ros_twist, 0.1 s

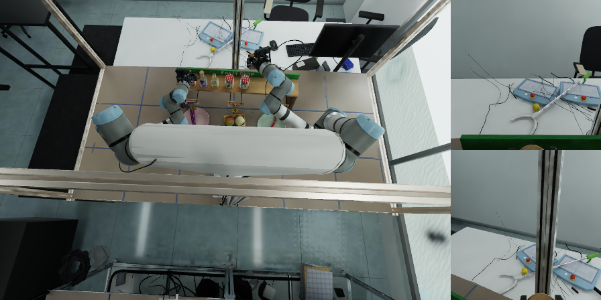R 664 -96 544, 83 36 -43, 39 -92 0, 31. L 668 316 373, 90 -4 -43, -4 -100 1, 37. Camera -233 23 1540, 29 2 -96, 4 -100 -1

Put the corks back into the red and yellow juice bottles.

right_twist: {linear: {x: 0.000, y: 0.000, z: 0.000}, angular: {x: 0.00, y: 0.00, z: 0.00}}
right_gripper: {position: 0.018}
left_twist: {linear: {x: -0.018, y: -0.003, z: 0.021}, angular: {x: 0.01, y: -0.02, z: 0.05}}
left_gripper: {position: 0.057}
